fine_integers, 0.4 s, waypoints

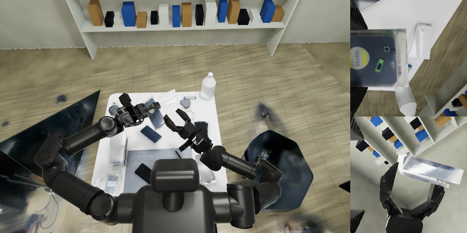R 499 19 337, 73 64 26, -67 56 50, 108. L 553 108 263, 55 -44 -71, 17 -77 61, 92. Camera -138 -15 1227, 56 0 -83, -2 -100 -2
49863,1886,33692,-1231,13785,10679,10780,55289,10830,26262,24241,4561,6577,9184

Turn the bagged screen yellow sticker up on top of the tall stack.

49886,1862,33640,-1224,13819,10657,10780,50764,22203,15636,28396,2625,4153,4993
